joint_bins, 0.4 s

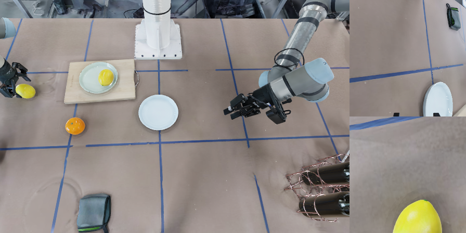R joints 46 -110 103 -49 120 154, 328 -624 46, 0 0 -100, -98 19 0, 87. L joints -54 -114 -75 -170 -138 -82, 551 267 169, 8 -67 -73, -9 -74 67, 46. Camera 853 4 825, -42 7 -91, 6 100 5

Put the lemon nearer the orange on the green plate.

127 129 124 132 127 133 243 128 128 128 128 128 128 133
